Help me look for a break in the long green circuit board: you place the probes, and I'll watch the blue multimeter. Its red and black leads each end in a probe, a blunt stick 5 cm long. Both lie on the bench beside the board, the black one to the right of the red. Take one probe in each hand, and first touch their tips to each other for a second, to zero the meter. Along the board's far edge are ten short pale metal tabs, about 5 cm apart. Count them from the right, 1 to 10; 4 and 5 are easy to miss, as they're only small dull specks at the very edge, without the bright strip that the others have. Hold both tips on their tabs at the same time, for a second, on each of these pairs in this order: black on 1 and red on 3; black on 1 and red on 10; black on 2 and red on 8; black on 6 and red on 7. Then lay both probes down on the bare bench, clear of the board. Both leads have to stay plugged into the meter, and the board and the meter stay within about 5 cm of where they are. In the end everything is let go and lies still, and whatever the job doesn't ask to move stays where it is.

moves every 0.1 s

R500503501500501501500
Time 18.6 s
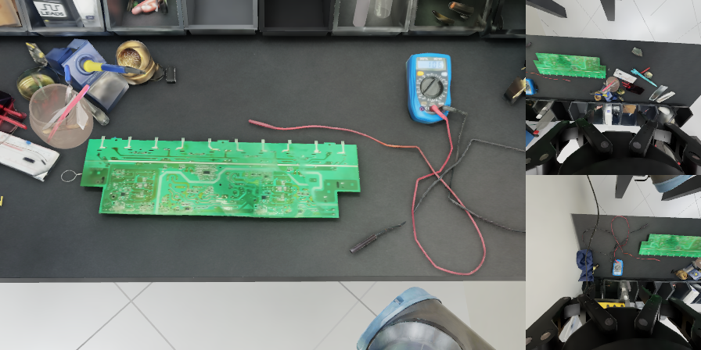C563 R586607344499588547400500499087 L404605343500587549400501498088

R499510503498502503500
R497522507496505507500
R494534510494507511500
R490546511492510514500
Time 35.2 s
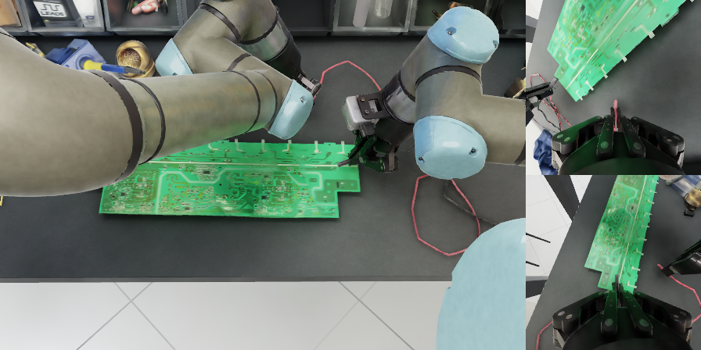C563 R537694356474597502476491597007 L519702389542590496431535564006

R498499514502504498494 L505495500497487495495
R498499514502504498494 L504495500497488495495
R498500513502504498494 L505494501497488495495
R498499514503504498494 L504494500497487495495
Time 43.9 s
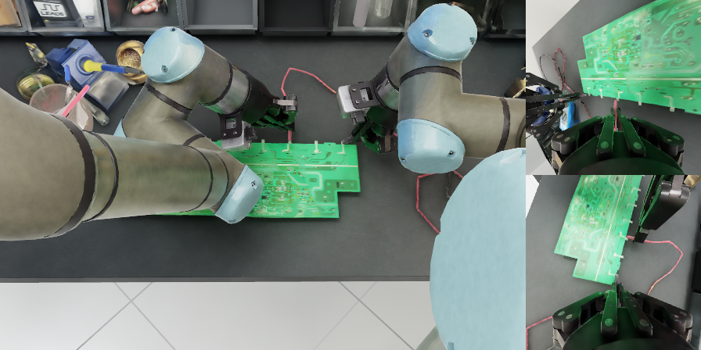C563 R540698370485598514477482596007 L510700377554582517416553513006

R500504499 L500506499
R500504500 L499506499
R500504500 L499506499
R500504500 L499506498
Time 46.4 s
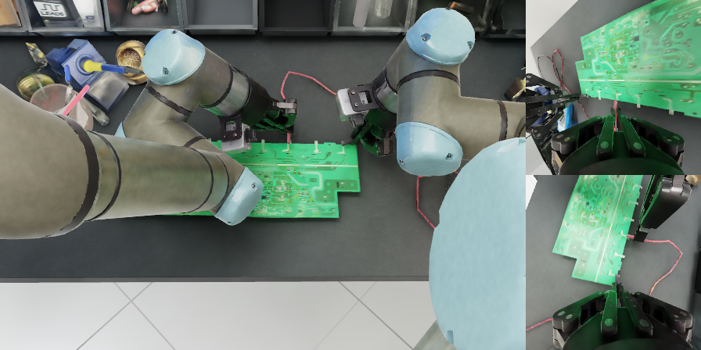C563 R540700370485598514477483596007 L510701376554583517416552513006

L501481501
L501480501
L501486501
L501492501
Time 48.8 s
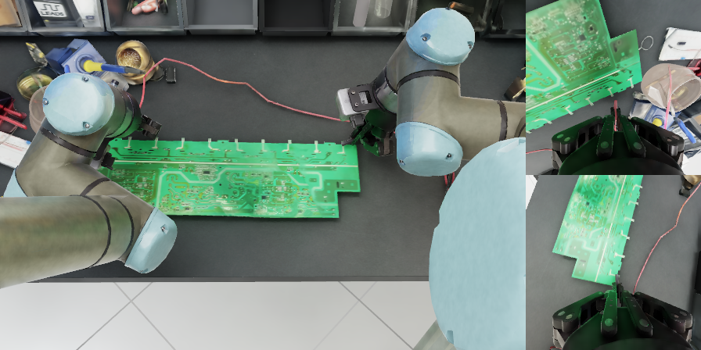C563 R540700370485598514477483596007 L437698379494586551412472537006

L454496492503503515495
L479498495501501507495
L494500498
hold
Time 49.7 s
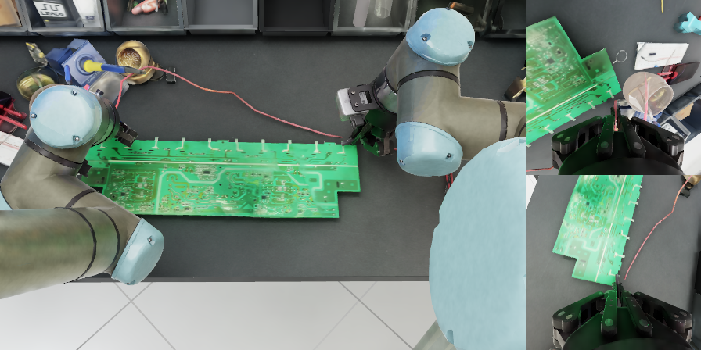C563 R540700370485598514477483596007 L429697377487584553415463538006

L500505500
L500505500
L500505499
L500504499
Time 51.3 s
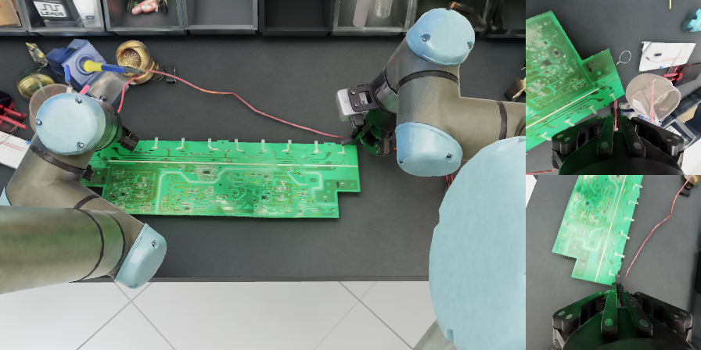C563 R540700370485598514477482596007 L429701377487584553415463538006

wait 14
R500497500 L503496499
R499495500 L506492499
R497492501 L511490499
R495490503 L515491501
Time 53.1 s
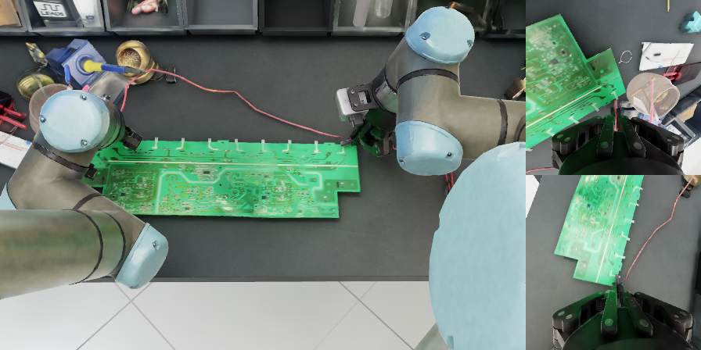C563 R540699369484598513478483596007 L431699377486584552416463538006

R496491502 L513494501
R494493502 L514495501500498497495
R492494502 L514495501498496494495
R493495503 L513496501498496494495
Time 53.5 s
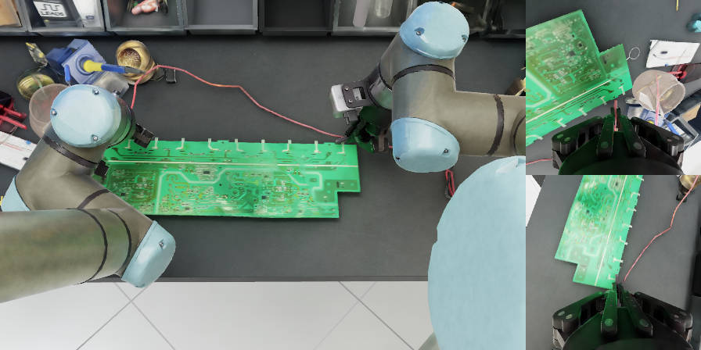C563 R537697369484598514477483596007 L436698377488586550413467537006

R493495502 L512496502496494492495
R492496503 L513497502494491489495
R489496502 L517497503492489485495
R489497503 L516498502492490485495
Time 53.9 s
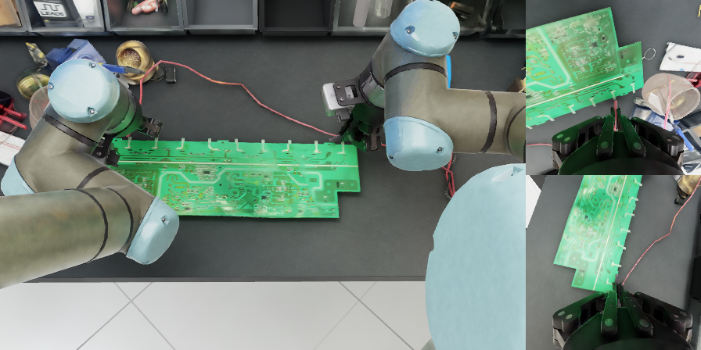C563 R534697369484598514477483596007 L441698377496590542406482529006

R492498502 L511498502495493490495
R493499503 L509499502495493491495
R494499502 L509500501495493491495
R493500503 L511501502495492490495
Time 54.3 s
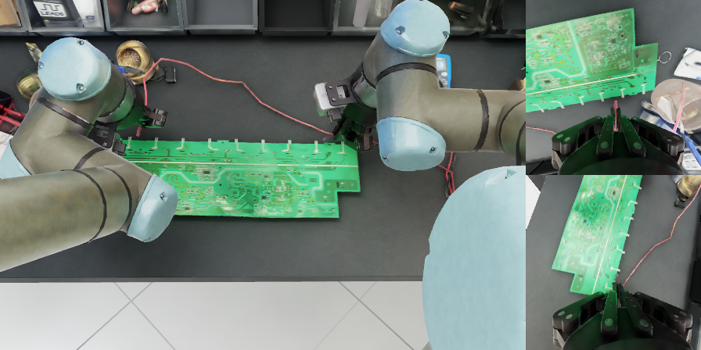C563 R531697369484598514477483596007 L444698377504593536402496521006

R496499502 L507500501497495494495
R497500503 L506500501498497496495
R497500502 L506500501499498497495
R496501502 L508501501499498497495
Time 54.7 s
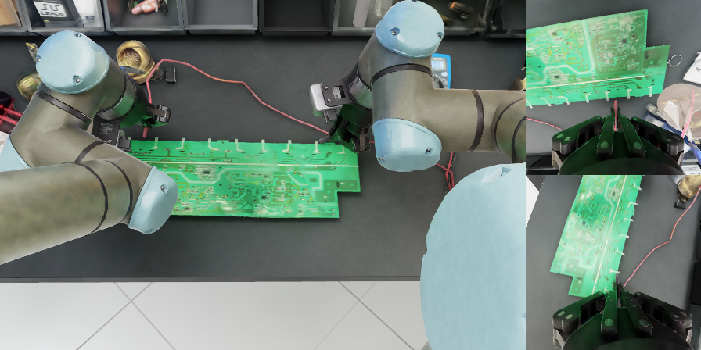C563 R530697370485598514477483596007 L447698377507594534401502517006

R496501502 L507501502499498497495
R497501502 L507500501499498497495
R497500502 L505500501
R499500502 L504501501
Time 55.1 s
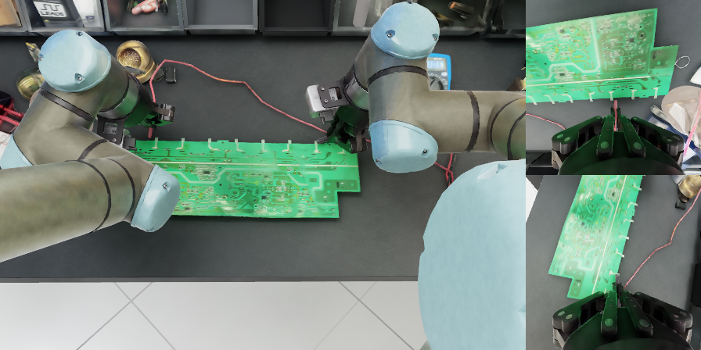C563 R529698370485598514477483596007 L448699377509594533401504514006

R499500502 L504502501
R500501502 L504502501
L503502501
R500501501 L503502501
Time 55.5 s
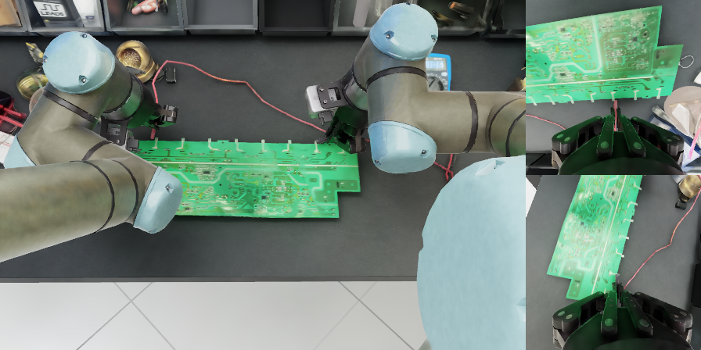C563 R529699370485598514477483596007 L450700377509594533401505514006

L503502501
R499501501 L503502500
L502501500
R499501501 L502501500
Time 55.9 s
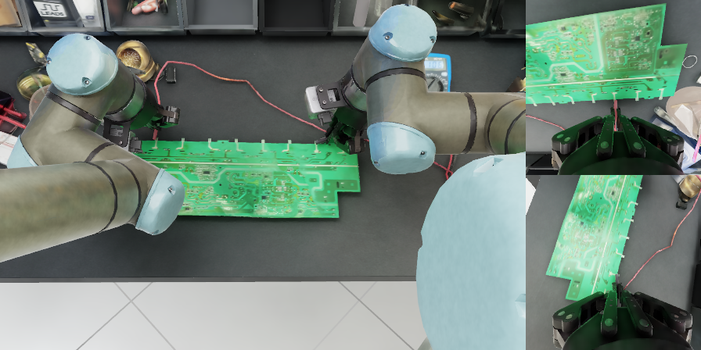C563 R529699370485598514477483596007 L450700377509594533401505514006

R500501501 L501502501
R500502501 L501503501
R500502501 L500503500
R500502501 L500502500
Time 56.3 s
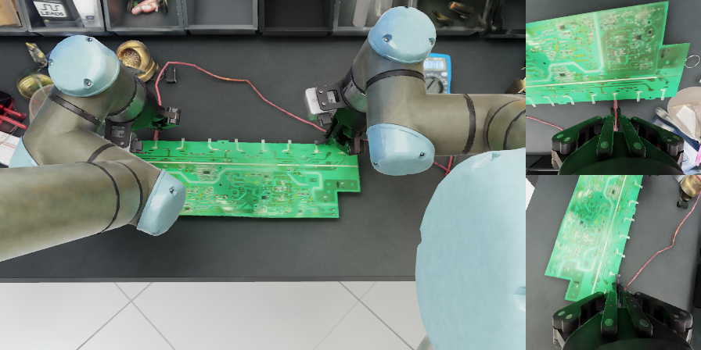C563 R529700370485598514477483596007 L450701378509594533401505514006

R500502501 L500502500
R500502501 L500503500
L500502500
hold
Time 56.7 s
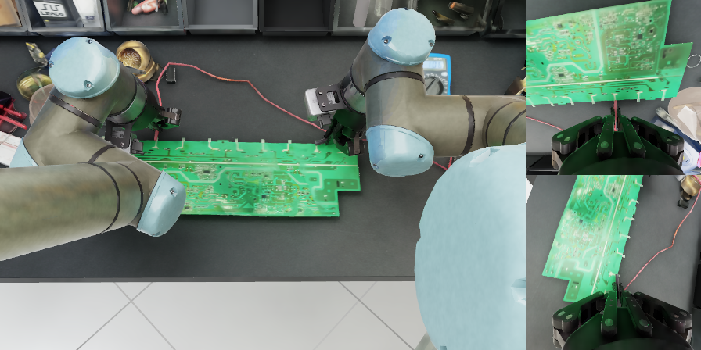C563 R529701370485598514477483596007 L451702378509594533401505514006

hold
hold
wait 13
R500496500 L500495500
R500491500 L500489500
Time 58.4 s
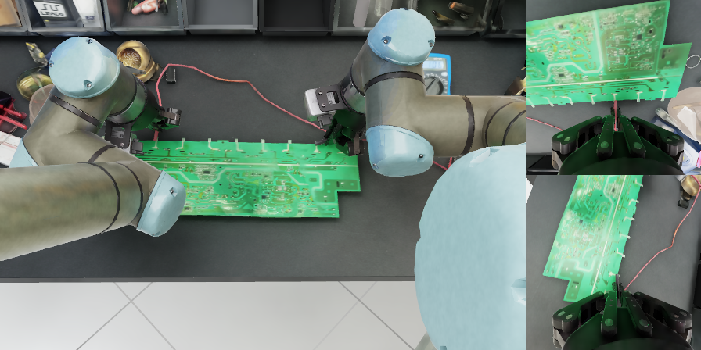C563 R529700370485598514477483596007 L450701377509594533401504514006

R500488500 L501483500
R500489502 L501486501
R500494502 L501492501
R500497502 L501497501
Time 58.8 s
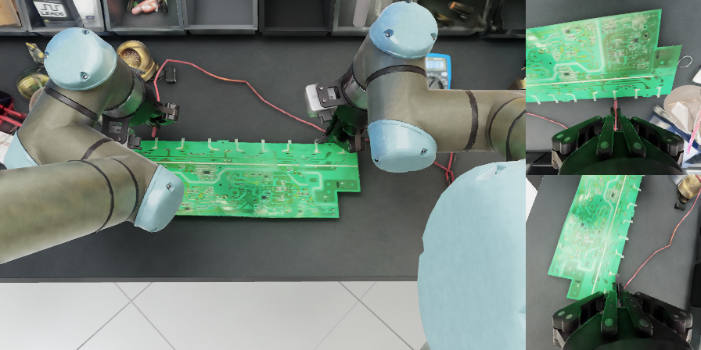C563 R529698370485598514477483596007 L450698377509594532401504514006

R500498501 L501498501
R500498501 L501498501
R500498501 L501498501
L501498501
hold
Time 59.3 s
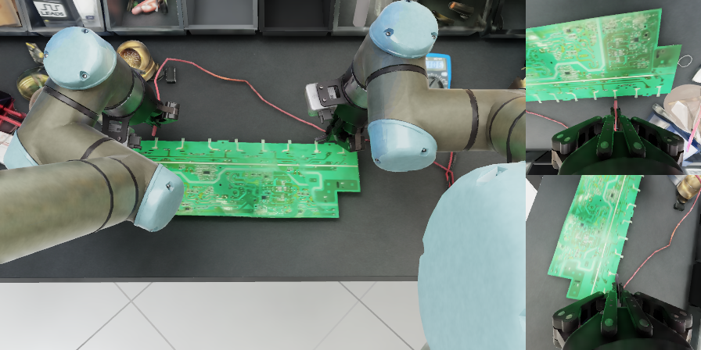C563 R529697370485598514477483596007 L451697378509594533401505514006

hold
hold
L502502500499500498495
L507505500498499492495
L514508501497499485495
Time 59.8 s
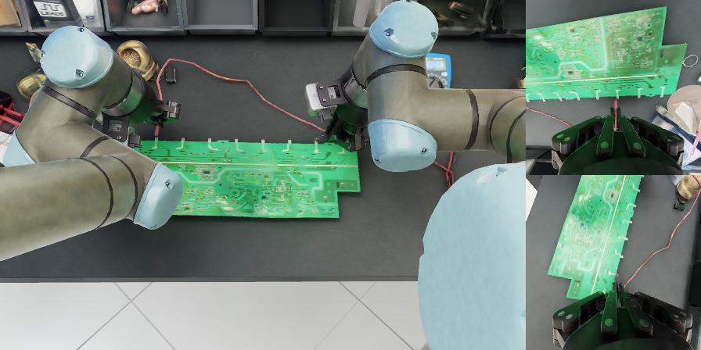C563 R529697370485598514477483596007 L452698378515594532402511514006

L518509501497499479495
L520507499496499476495
L519504498497499475495
L516500497497500477495
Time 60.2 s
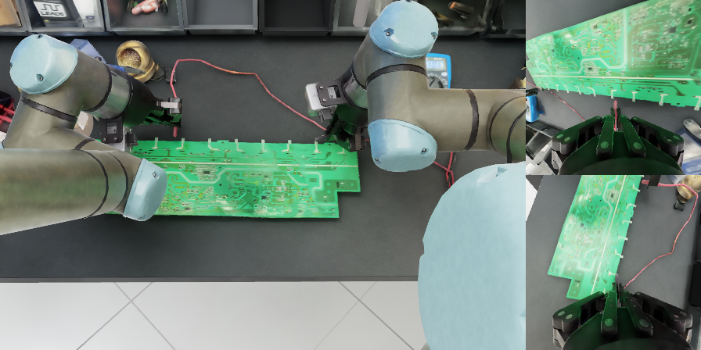C563 R529697370485598514477483596007 L460699378542586529409540512006

L511498497498501481495
L506498498499501488495
L502499499500500495495
hold
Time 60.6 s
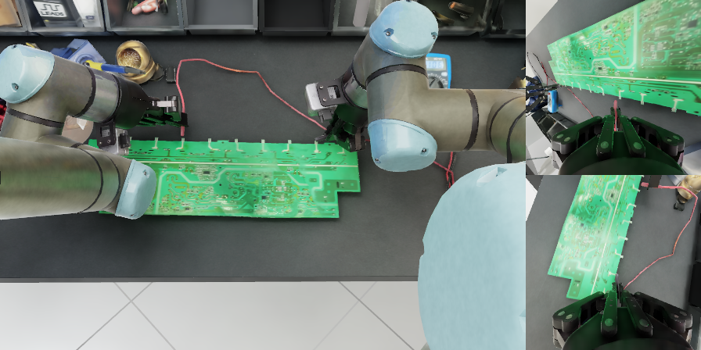C563 R529697370485598514477483596007 L462698378554579528416552513006

L498502499
L499502499
hold
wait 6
R488500503
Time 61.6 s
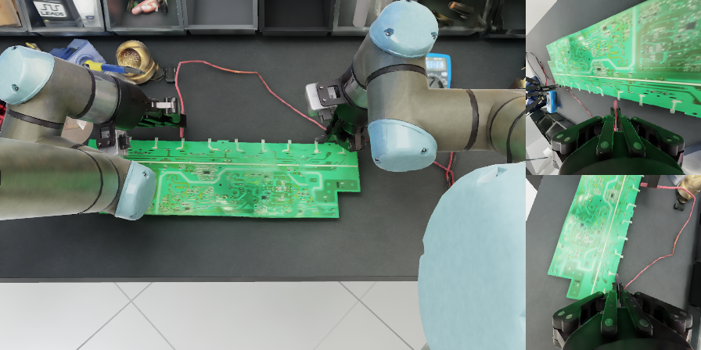C563 R529697370485598514477483596007 L462699377553580528416552513006

R455500510
R412501513
R381503509
R380505499
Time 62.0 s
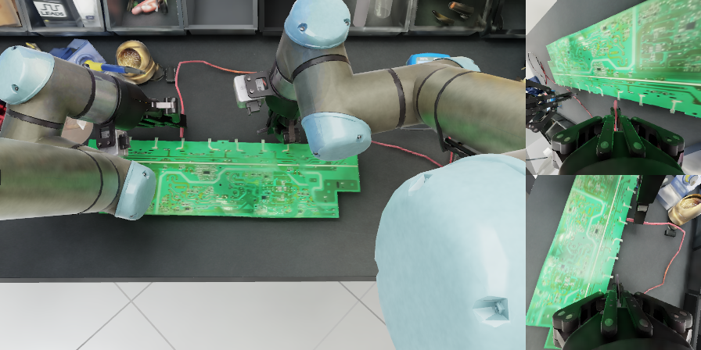C563 R497697373484598514477482596007 L462699377553580528416552513006

R411505493
R457504494
R490503497
R501502500
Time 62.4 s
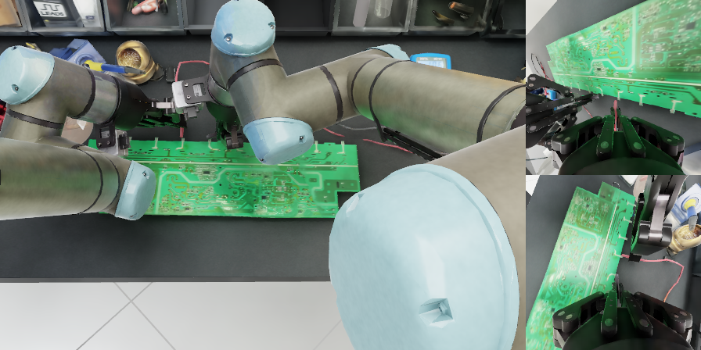C563 R480698371484598514477482596007 L462699377553580528416552513006

R501502500
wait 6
R500501500 L500501500
L500502500
R500502500 L500503500
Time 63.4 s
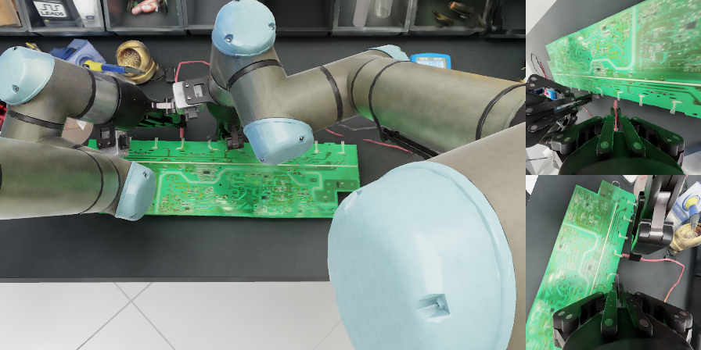C563 R480699372485598514477483596007 L462699377553580528416552513006

R500502499 L500504500
R500503499 L500503500
R500502499 L500503500
R500502500 L500502500
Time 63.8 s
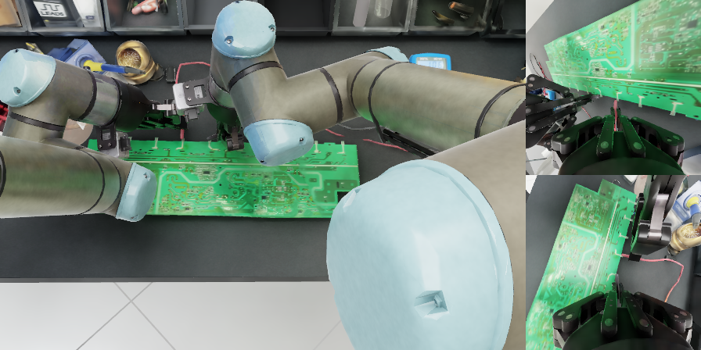C563 R480699371485598514477482596007 L462700377553580528416552513006

L500503500
R500502500 L500503500
R500502500 L500503500
R500503500 L500502500
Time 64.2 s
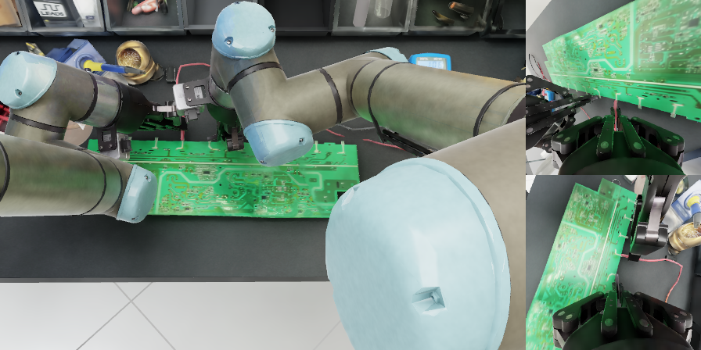C563 R480700372485598514477482596007 L462701377553580528416552513006

R500503499 L500502500
R500504499 L500503500
R500503499 L500503500
R500503499 L500502500
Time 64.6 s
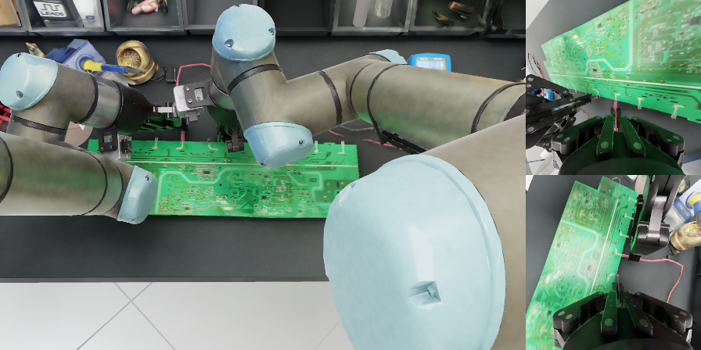C563 R480701372485598514477482596007 L462702378553580528416552513006

hold
hold
hold
hold
hold
